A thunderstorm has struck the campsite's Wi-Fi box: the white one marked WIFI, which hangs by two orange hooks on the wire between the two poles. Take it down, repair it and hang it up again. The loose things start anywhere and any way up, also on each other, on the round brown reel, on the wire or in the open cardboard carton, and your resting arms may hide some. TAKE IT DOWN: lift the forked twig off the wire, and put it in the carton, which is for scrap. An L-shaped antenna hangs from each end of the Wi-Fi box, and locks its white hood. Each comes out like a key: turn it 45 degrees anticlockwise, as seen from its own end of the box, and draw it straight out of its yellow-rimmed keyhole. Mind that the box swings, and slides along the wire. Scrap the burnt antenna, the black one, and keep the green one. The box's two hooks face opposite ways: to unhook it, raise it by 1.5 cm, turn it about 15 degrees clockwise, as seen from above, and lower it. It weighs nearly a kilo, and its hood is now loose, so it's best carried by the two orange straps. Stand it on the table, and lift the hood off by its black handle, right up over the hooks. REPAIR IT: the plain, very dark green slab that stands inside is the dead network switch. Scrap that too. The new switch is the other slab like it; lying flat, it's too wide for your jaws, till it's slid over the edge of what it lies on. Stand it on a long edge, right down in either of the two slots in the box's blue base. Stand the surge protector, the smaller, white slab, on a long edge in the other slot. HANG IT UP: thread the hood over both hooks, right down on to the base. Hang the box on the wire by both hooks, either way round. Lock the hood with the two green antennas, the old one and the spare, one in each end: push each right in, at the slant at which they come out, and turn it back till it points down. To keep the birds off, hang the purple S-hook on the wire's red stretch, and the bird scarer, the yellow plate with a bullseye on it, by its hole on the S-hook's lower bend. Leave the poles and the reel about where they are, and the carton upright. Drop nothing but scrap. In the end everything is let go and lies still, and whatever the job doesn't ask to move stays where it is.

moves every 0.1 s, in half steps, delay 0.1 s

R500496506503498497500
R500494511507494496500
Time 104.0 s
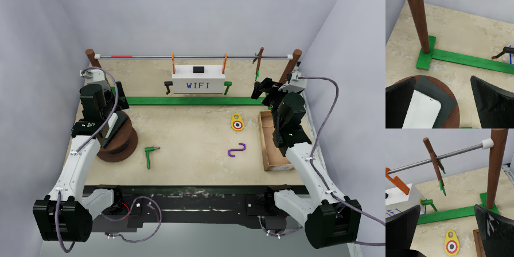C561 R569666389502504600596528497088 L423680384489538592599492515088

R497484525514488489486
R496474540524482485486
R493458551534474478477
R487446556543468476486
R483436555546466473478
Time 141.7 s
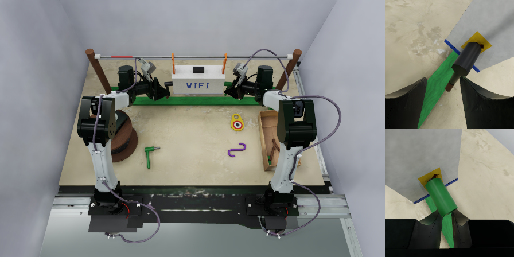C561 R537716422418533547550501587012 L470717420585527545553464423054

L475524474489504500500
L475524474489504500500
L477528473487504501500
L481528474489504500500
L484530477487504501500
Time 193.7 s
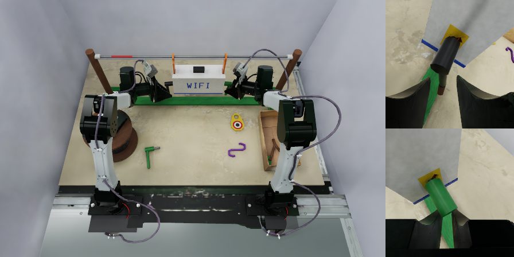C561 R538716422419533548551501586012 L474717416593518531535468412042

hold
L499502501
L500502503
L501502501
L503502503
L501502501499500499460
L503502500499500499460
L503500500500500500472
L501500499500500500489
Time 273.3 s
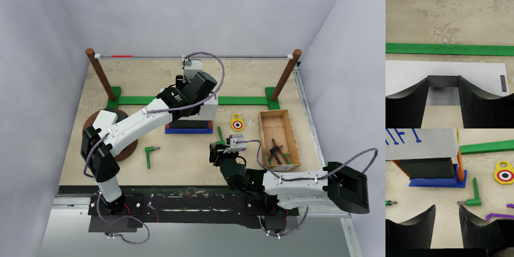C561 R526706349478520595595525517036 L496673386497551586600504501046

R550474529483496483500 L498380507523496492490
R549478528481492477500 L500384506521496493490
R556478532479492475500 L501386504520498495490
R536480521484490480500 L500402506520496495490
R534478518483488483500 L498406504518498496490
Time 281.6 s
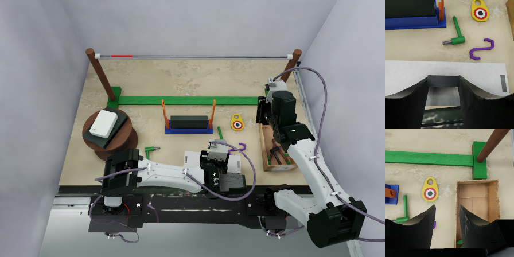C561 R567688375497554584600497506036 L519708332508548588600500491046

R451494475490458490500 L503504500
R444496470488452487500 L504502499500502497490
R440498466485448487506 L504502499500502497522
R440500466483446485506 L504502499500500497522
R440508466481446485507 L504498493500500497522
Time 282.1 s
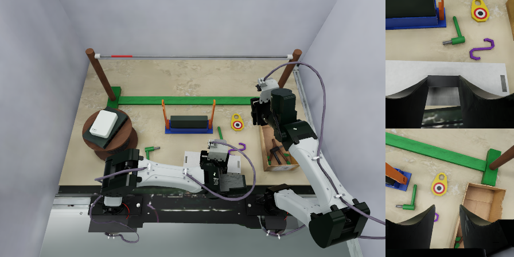C561 R559684371479557579595491532041 L519708332508548587600500491065

R440514463481446485500 L503490489
R432518466481444485500 L505478473
R424518467481444485500 L504466460
R411522477482446487500 L494456456501504499500
R404528484482450490500 L483450461500504497500
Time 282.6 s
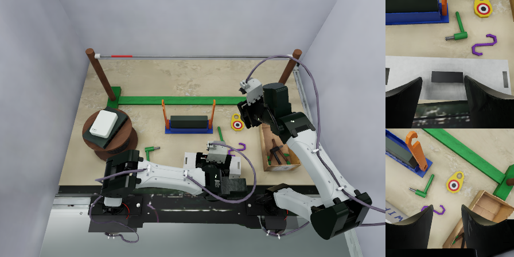C561 R546683367460566564578488561044 L518706327507550586600501491068

R421528487485460493500 L475456477
R424528490487464493500 L456446492496502493505
R424524493489466494500 L441436501493506490505
R421520495489466494500 L432436507492506488500
R419522497489466494500 L422444514490510493500
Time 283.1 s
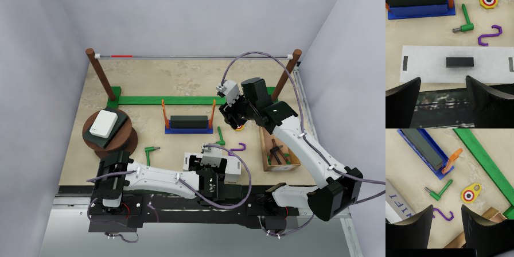C561 R530686367450571549561489578044 L508701323508556583599502489072

R424524495489466494500 L422456519490510498500
R422524491489466494500 L416468525489512503500
R441520490490472496500 L443474518493510501500
R441520490490472496500 L444472517493512501508
R439522489489472494500 L442474517493514501508
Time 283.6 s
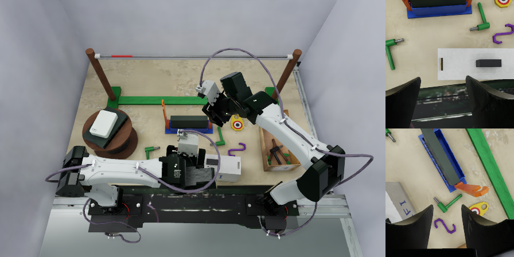C561 R517689369445574537546490588044 L493695326510564577599500487075

R427522490487468493500 L425476519490514504506
R441524487489472494500 L440474518494512500500
R447528487487472493500 L442470517494514500500
R449528487487472493500 L439476517491514503500
R437526491486468494500 L425478519491514505500
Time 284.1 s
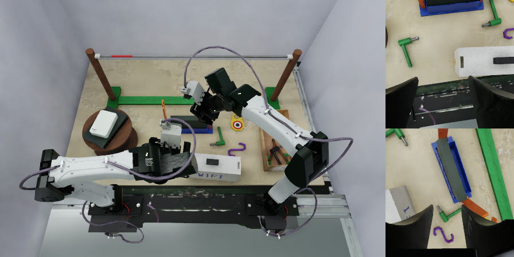C561 R506690370442577526532491595044 L479691328512571570599500484080

R447528487486472494500 L442480517494514503500
R465540495485472493500 L440480516496516504507
R477544505486470491500 L437486518494518506507
R476548518486466491500 L426486524493516507505
R483544511487472493500 L444486520497516503500
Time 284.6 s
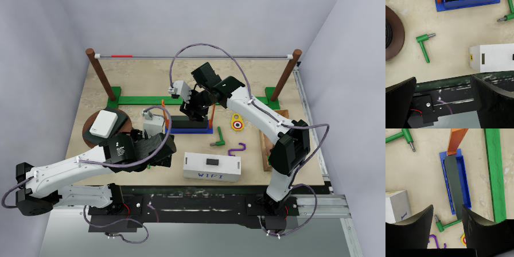C561 R495693374440579514515493599044 L464688331511577562599499483087

R500550511486478494500 L447488520499518501500
R512552510486480494500 L446492524498520504500
R511550520487480495500 L433494534498518504500
R508544514487484495500 L451492530503518503500
R506542500487486495500 L455494529504522502500
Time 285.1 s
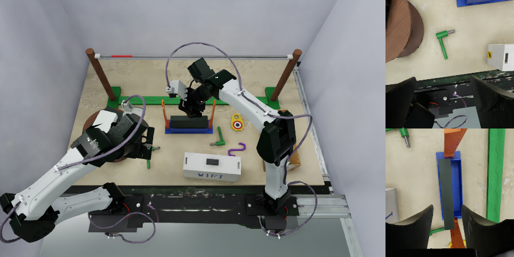C561 R495700381442581506504495600044 L448686334509582557599499486087

R506534489489490497500 L453496531504524504500
R503528486490492498500 L435496542504522504500
R503526489490494498500 L451492538508520503500
R505526487489496500500 L454490539508528503500
R505526487489498500500 L452488543508530503500
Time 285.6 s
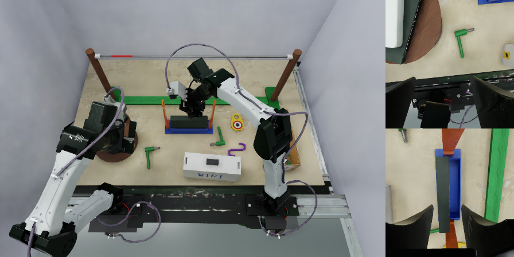C561 R495702381442582504500495600044 L437687337510585551599498484087

R505526487487498498500 L434488549507526504500
R505526487487498498500 L448482547513524505500
R505526487487498498500 L451478553514528506500
R505524487487498498500 L446476554517528506500
R505524487489498500500 L436472555518524508500
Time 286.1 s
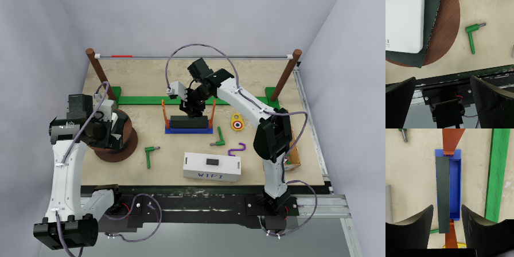C561 R495702381442582504500495600044 L425689340513589544598494482087

R505524487489498500500 L437476552517520509500
R505522487489500500500 L451482550515522510500
R505522487489500497500 L461482546518522510500
R505524487489500497500 L464484546518518510500
R505524487489500497500 L466484543518516510500
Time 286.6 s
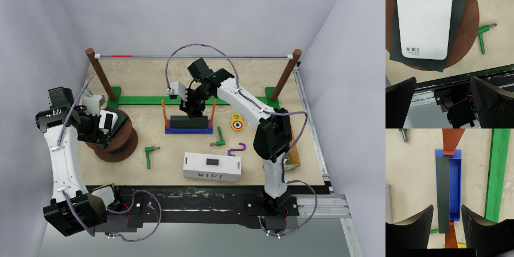C561 R495702381442581503499495600044 L416690344515590541597493479087

R505524487489500497500 L469484543518514510500
R505522487489500497500 L471482542518512510500
R505524487489500497500 L474482539520510512500
R505522487490500498500 L475484540521510510500
R505518487490500498500 L476488542521510510500
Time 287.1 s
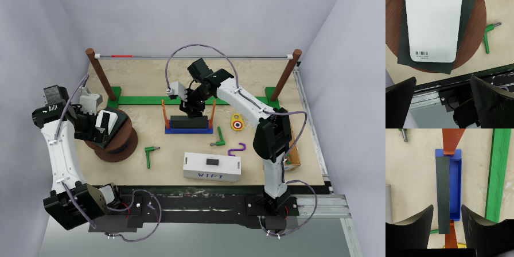C561 R495703381442582503499496600044 L413690345516590540597493477087

R505518487490500498500 L478490543521510510500
R505518487490500498500 L481488543521508510500
R505518487490500498500 L482488539520508509500
R505518487490500498500 L484486538520508509500
R506518489490500498500 L484488535518508510500
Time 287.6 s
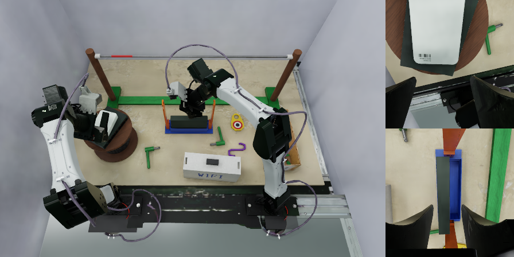C561 R495703381442581503499496600044 L412691346516590540597493476087

R506518489492500497500 L484486535518508510500
R507516490493500498500 L484486535518508510500
R506512492494500497500 L484486535518508510500
R506510492 L484486535518508510500
R504506493 L484486535518508510500
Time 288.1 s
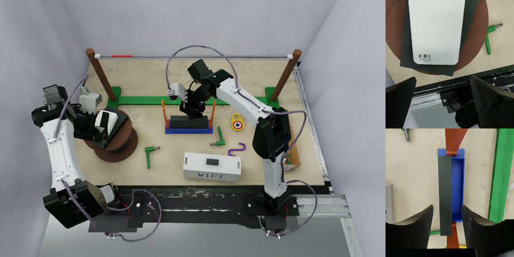C561 R495704380442582501499499600044 L412691346517590540597493476087

R503506494 L484486535518508510500
R504506496 L485486534518506510500
R504506496 L487486529517506509500
R503506494 L488488528515506507500
R503506494 L488488528515506507500
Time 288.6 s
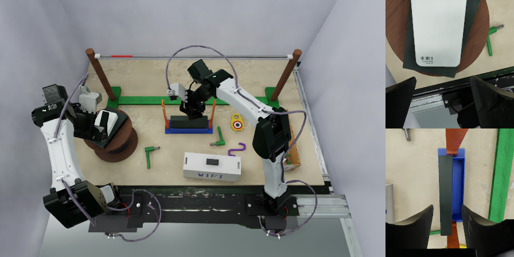C561 R495704380442582500499499600044 L412691348516590542597494475087

R503506494 L487488527515506507500
R504506496 L488488525515504507500
R504506496 L489488527515504507500
R504506496 L489488527515504507500
R504506496 L488488525515504507500
R504506496 L488488525514504506500
R504506496 L490488524514504506500
R502506496 L490488524514504506500
R502506496 L490488524514504506500
R500504497 L488488525514504506500
R500504497 L490488524514504506500
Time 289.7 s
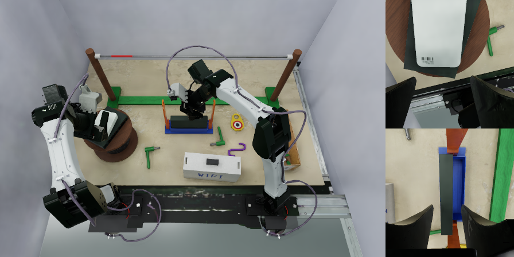C561 R496705379443582500499500600044 L412691348516589542597495474087

L491488522513504507500
L491490520511504506500
L491490520511504506500
L492490518511504506500
R499508499 L492490518511502506500
R499514499500500503500 L492490518510502504500
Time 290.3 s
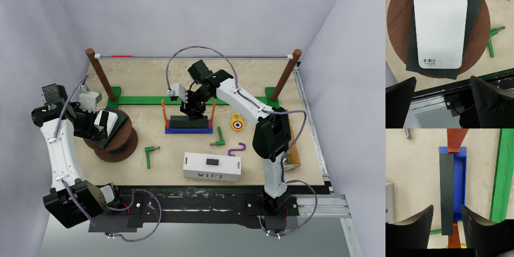C561 R496705379443582499499500600044 L411690349516589543596496474087

R497524497 L491490517510502504500
R493528501501500507500 L493490515510502504500
R490516510505500509500 L493490515510502504500
R487506512507500510500 L493490515510502504500
R487502512508500509500 L493490515510502504500
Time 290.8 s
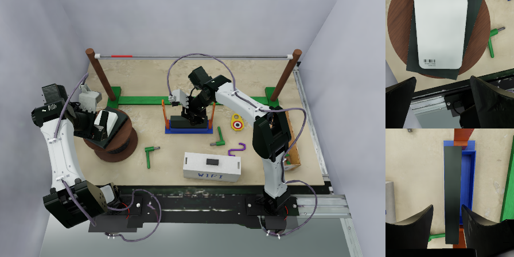C561 R497713377444583496499504600044 L411690349515589543596496474087

R487500512508500509500 L493490515510502504500
R490502512507502507500 L493492515510502504500
R490496512507502507500 L495492513507502504500
R490496512507502507500 L497494508506502503500
R490496512507502507500 L498496504
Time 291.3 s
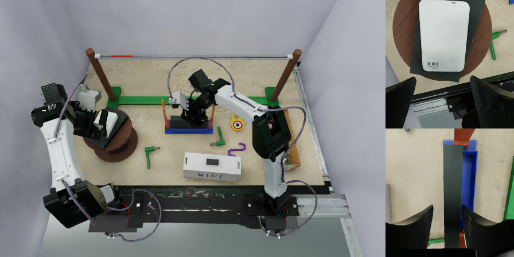C561 R497716377443582496498504600044 L410690351515588546596498473087

R491494511506502506500 L500496503
R493490513506502506500 L500496503
R491486511506502506500 L499496501
R491486511506502506500 L499496501
R493486510507502504500 L500496500
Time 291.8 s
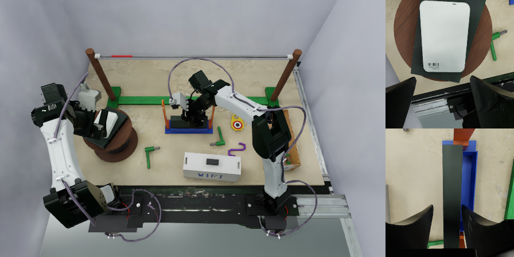C561 R496717377443582496498503600044 L410690351514587546596498473087

R493486510506502506500 L500496500
R494486508504502504500 L501496501
R494486508504502504500 L501496501
R493484510506502503500 L500496500
R493484510506502503500
R493484510504502504500 L501496501
R493484510504502504500 L501496501
R493484510504502504500
R493484510506502503500
R493484510504502504500
R493484510504502504500
R493484510506502503500
R493484510507500504500
R493484510507500504500
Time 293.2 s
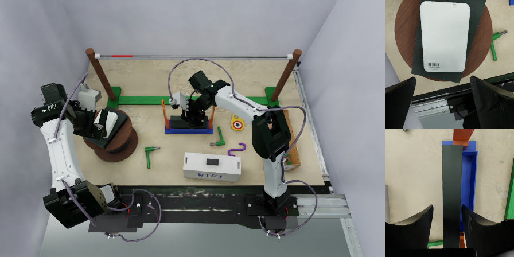C561 R496717377443582497499503600044 L410690351514587547596499473087

R493484510506500503500
R494484511506502503500
R494484508506502503500
R493484510506500503500
R493484510506500503500
R494484508506500503500
R494484511506502503500
R493482513506500503500
R491478514506500503500
R491474517506500503500
R491474517506502503500
R493478515
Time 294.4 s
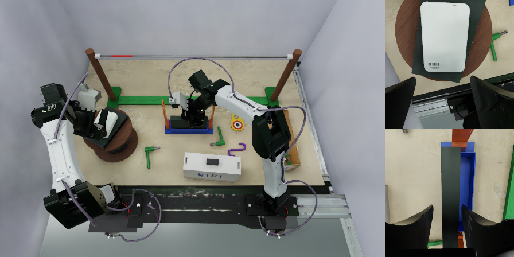C561 R496716378442581497499502600044 L410689351514587547596499473087

R494484511
R496484510
R496484510
R496486510
R496486510
R496486510
R496484510
R496484510
R496486510
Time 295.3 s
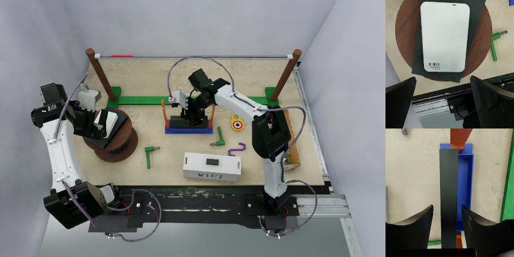C561 R495715379442581498499502600044 L410689351514587547596499473087

R497490508
R498490507
R497490508
R497490508
R497490508
R498492507
R498492507
R497492506
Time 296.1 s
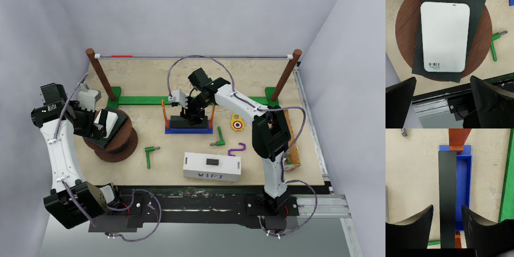C561 R495715379442581498499502600044 L410689351514587547596499473087

R497494506
R500494506
R500494506
R498494504
R498494504
R500494506
R500494506
R498494504
R498494504501500501460
R500494506501500501460
R500494506501500501469
R498494504501500501476
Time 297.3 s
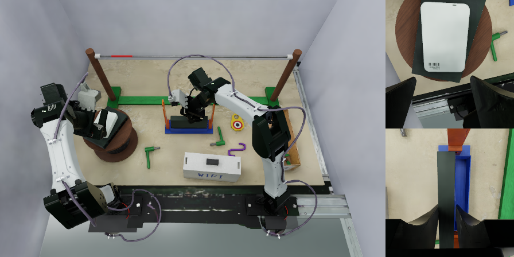C561 R495714379441581498499501600025 L410689351514587547596499473087

R498494504501500501476
R498494504501500501476
R498494504
R498494504
R498494504
R498494504
R497496503
R497496503
R499496501
R499496501
R499496501
R499496501
R497496503
R499496501
R499496501
R499496501
R499496501
R499496501
R499496501
R499496501
R499496501
R499496501
R499496501
R499496501
R499496501
R499496501
R499496501
R500492500
R501486499
R502468496
R503452494
R503426494
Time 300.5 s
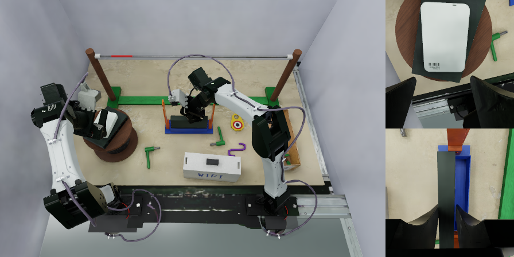C561 R495714379442581498499502600025 L410689351514587547596499473087

R503406494
R505398485
R506400475498500504490
R510422444493500507490
R512432417487502512490
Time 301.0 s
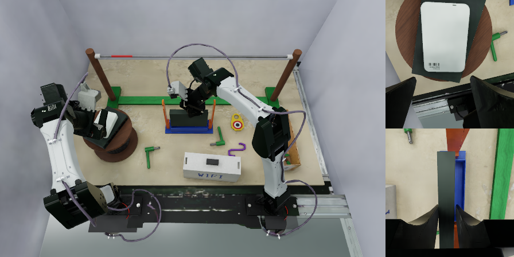C561 R496702379441581498500502600025 L410689351514587547596499473087

R508440415488502514490
R514450404485504519490
R512460406484506524490
R511476415485506522490
R528472437485514522490
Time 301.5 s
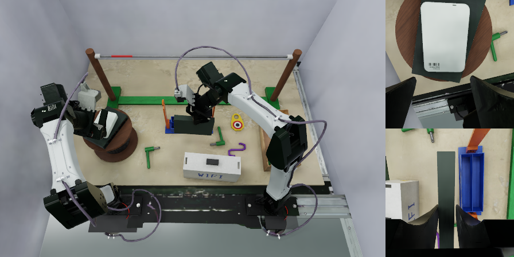C561 R502697363437578494505511599025 L410689351514587547596499473087

R542466463490522524490
R542470477491520522490
R558470489492526521490
R561472497492526521490
R561478494491526520490
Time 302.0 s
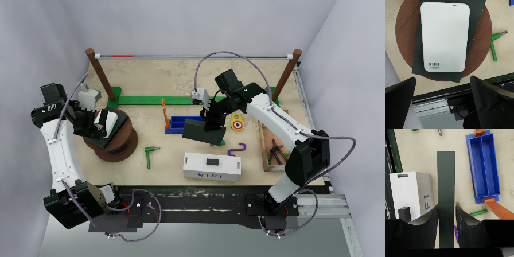C561 R514694359431572501520517597025 L410689351514587547596499473087

R568478493490528518490
R570478492490528518490
R565480490490526518490
R568482490488526517490
R570486486485524517490
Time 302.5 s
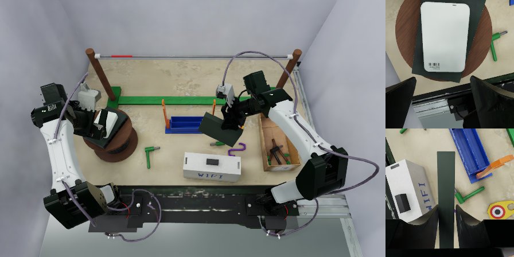C561 R531692362429568516540521589025 L410689351514587547596499473087

R564490480483522517490
R568492476483524517490
R568490476484522518490
R564490475484520518490
R566488476487520518490
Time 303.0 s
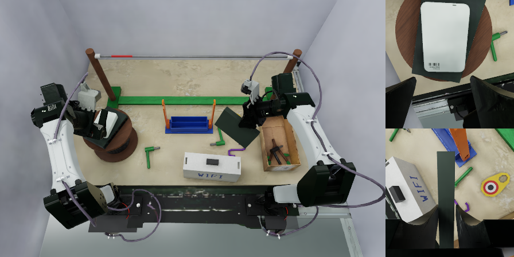C561 R549690363430566528558529576025 L410689351514587547596499473087

R564490475485520519490
R559490475487518518490
R560490479485520519490
R560488482487522521490
R547486486488518522490
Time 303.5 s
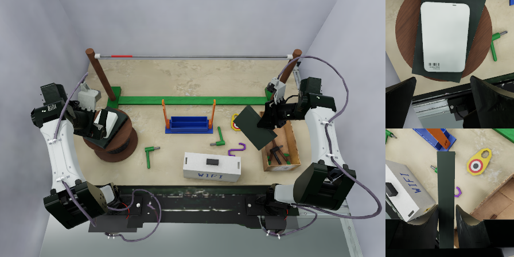C561 R566690362435566538571536560025 L410689351514587547596499473087

R548490498487522524490
R548494510485526525490
R552500517482532528490
R555502523482538528490
R550504527481540529490
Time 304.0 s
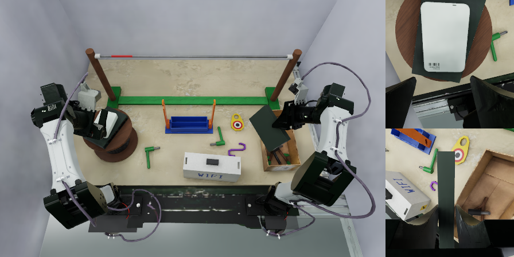C561 R581693363441566546580545539025 L410689351514587547596499473087

R550502532482542531490
R554504537484542529490
R556506538484544529490
R546518534487538527490
R533532529490532524490
